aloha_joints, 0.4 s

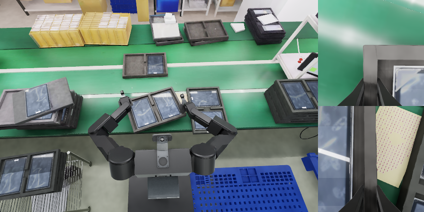R joints -44 41 63 -100 -57 -32 62, 483 -201 95, 44 15 -88, 30 -95 -1, 17. L joints 50 -34 -61 84 56 60 -74, 527 257 89, 28 10 -96, 30 -95 -2, 17. Camera -159 34 1309, 48 -3 -88, -5 -100 1
[0.873, -0.593, -1.071, 1.473, 0.978, 1.053, -1.298, 0.17, -0.770, 0.724, 1.093, -1.749, -1.002, -0.567, 1.079, 0.17]

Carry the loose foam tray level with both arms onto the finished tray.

[0.956, -0.525, -1.185, 1.516, 1.003, 1.199, -1.268, 0.00, -0.751, 0.845, 1.035, -1.758, -1.061, -0.464, 1.024, 0.00]
